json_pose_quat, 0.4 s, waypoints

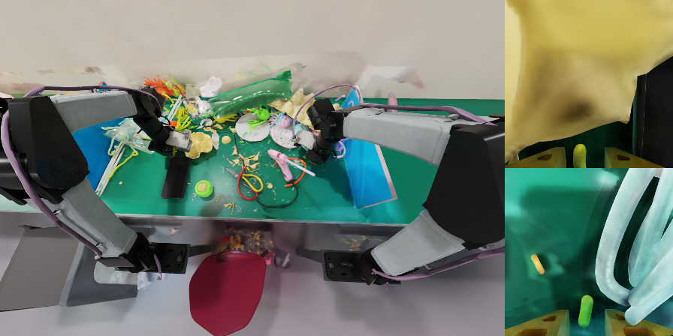R 359 -222 16, 17 -12 -98, 83 -52 21, 19. L 370 333 12, -2 0 -100, -100 5 2, 20. Camera 57 -3 550, 42 3 -91, 4 -100 -2
{"right": {"position": [0.359, -0.222, 0.016], "rotation": [0.094, 0.870, 0.482, 0.044], "gripper": 0.019}, "left": {"position": [0.370, 0.333, 0.012], "rotation": [0.005, 0.688, -0.725, -0.006], "gripper": 0.020}}

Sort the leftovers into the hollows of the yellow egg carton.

{"right": {"position": [0.356, -0.223, 0.011], "rotation": [0.091, 0.870, 0.482, 0.040], "gripper": 0.014}, "left": {"position": [0.371, 0.334, 0.009], "rotation": [0.002, 0.688, -0.725, -0.004], "gripper": 0.015}}
